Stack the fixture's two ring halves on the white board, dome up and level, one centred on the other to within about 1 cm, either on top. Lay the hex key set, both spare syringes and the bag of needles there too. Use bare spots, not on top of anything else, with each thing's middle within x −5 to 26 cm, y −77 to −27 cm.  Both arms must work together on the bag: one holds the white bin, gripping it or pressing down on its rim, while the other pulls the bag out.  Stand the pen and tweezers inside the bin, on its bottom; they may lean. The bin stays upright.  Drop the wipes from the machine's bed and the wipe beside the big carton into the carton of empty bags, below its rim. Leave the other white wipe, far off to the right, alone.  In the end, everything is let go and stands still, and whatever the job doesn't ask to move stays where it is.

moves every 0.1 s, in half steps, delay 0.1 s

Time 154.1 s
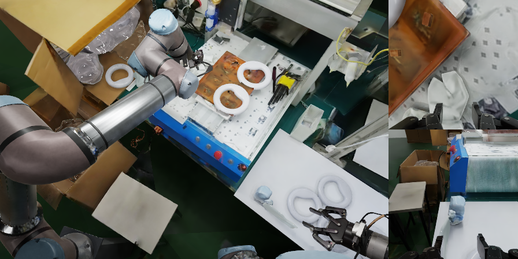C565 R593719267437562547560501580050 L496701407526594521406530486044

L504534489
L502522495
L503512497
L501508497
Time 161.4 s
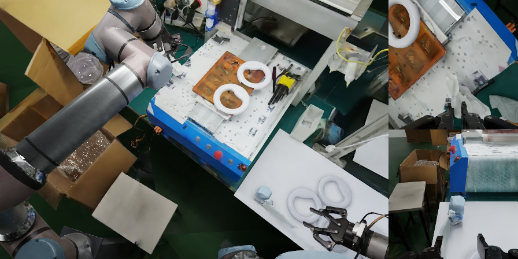C565 R593719266437562547560500580050 L474668396525594525406530481012

L255518460507484506490
L229528436508482507490
L278526443507486506490
L246538416508482507490
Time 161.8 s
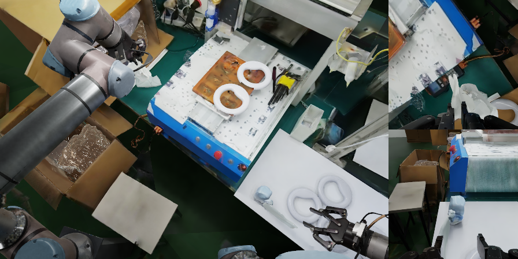C565 R593719266437562547560500580050 L445670392521593529407528476012

L314532433504486505490
L279548405505484506490
L253564373506480508490
L296556391505484506490
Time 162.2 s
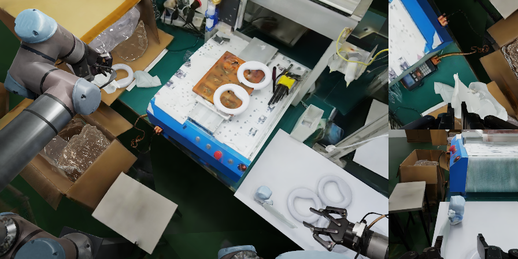C565 R593719266437562547560500580050 L418674383516593533408527470012

L279572361506482508490
L278586340507482510490
L326572368506484508490
L324584349506484508490
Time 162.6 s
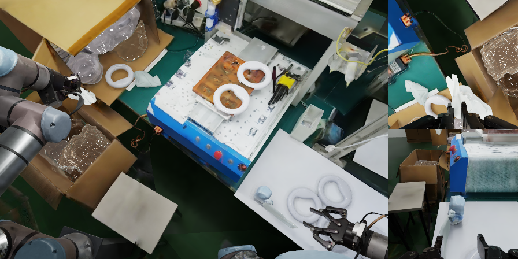C565 R593719266437562547560500580050 L394680369511593536410525465012

L333592341504482509490
L337600330504482509490
L354600334504484509490
L381590354503486507490
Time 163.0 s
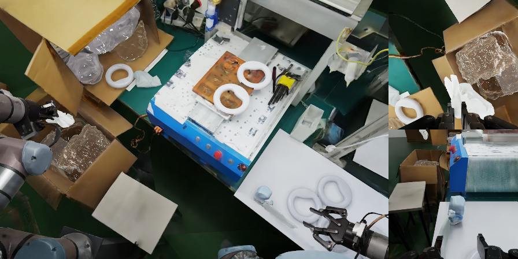C565 R593719266437562547560500580050 L371692348505592539412522458012

L414570388502490505490
L445548426502492504490
L468528458
L484516479
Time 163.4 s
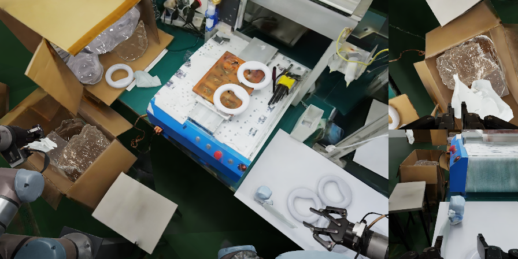C565 R593719266437562547560500580050 L359701334500592540413520454012

L491508491
L496506495
L497504497
L497502499
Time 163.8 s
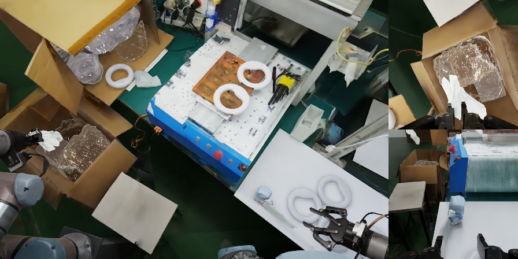C565 R593719266437562547560500580050 L358702332500591540414520454011

L497502499
hold
L497502503
L492504517
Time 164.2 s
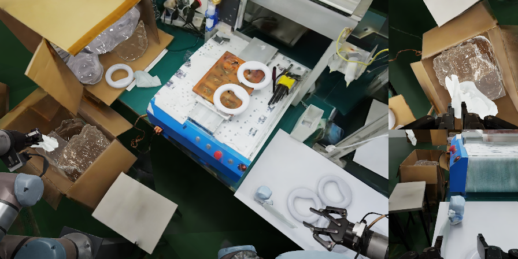C565 R593719266437562547560500580050 L357702332500591540414520454011

L485508535498498501490
L475514562498496501490
L463522587498492501490
L449536611497490499490
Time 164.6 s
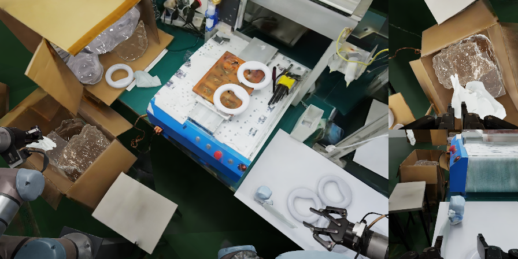C565 R593719266437562547560500580050 L356703334499592540414520453011

L433554632499488498490
L416576648499486498490
L398602658499486498490
L382628661498484501490
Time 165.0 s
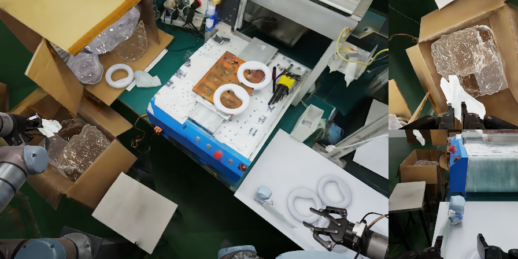C565 R593719266437562547560500580050 L349709350497592539417520449011

L366658655498484501490
L395630616498488501490
L385650605498486501490
L378670593499486498490
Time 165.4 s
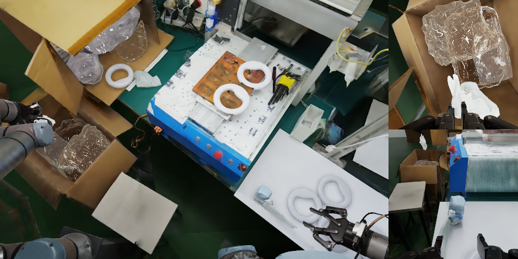C565 R593719266437562547560500580050 L335724368495592538420519443011

L363698584499486498490
L390664563499488498490
L386678550500488500490
L388686534498488501490
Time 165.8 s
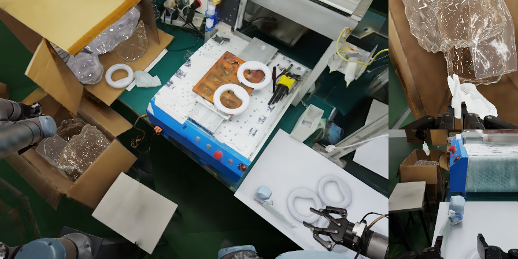C565 R593719266437562547560500580050 L320744379493592538423519439011

L385700524498488501490
L390702510498488501490
L401688499499490498490
L420660493499492498490
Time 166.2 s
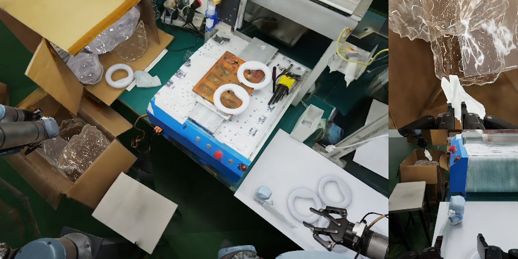C565 R593719266437562547560500580050 L307767382491593537426519435011

L440620490499494498490
L463578491
L480546494
L489524496
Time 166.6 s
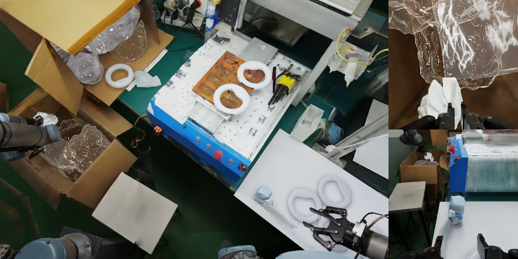C565 R593719266437562547560500580050 L299782381491593536428519433011

L495514498
L497508499
L497504499
hold
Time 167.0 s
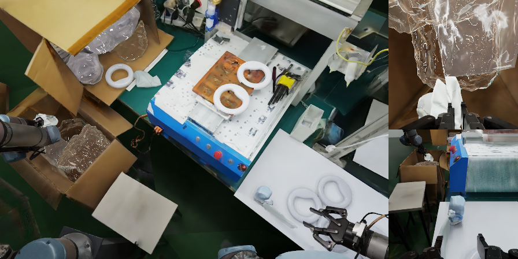C565 R593719266437562547560500580050 L298784381491593536429519432011

hold
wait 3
L502500499500500500540
L502498499500500500540
L502498499500500500540
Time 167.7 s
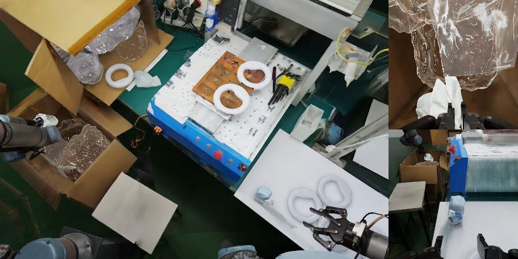C565 R593719266437562547560500580050 L298784381491593536429519433011

L502496499500500500540
L502494499500500500535
L500494500500500500520
L507452497500500500506
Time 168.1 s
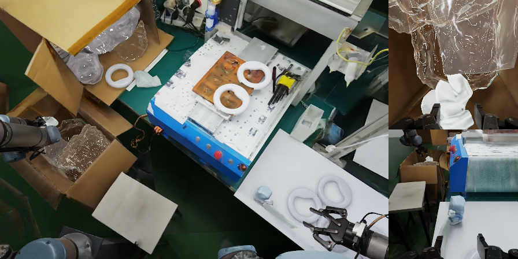C565 R593719266437562547560500580050 L298784381491593536429519432051

L512414492498498501506
L538390472496494502500
L561380455495490502500
L582382439493486503531
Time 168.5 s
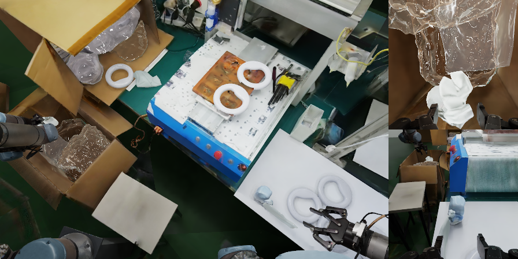C565 R593719266437562547560500580050 L300777380490593535429518432057

L597386427492484506531
L603388422490484507531
L606390419490484507530
L607390416489482505516
